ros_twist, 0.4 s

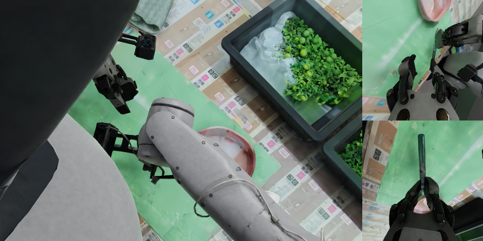R 235 64 55, -4 24 -97, 83 55 10, 7. L 266 171 98, -6 -67 -74, -55 -60 58, 34. Camera 103 -167 941, 25 25 -94, 72 -70 0

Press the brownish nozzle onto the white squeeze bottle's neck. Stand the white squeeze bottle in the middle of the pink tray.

right_twist: {linear: {x: -0.039, y: 0.022, z: -0.081}, angular: {x: -0.13, y: 0.16, z: -0.13}}
right_gripper: {position: 0.000}
left_twist: {linear: {x: 0.010, y: 0.086, z: -0.022}, angular: {x: 0.30, y: -0.64, z: 0.14}}
left_gripper: {position: 0.034}
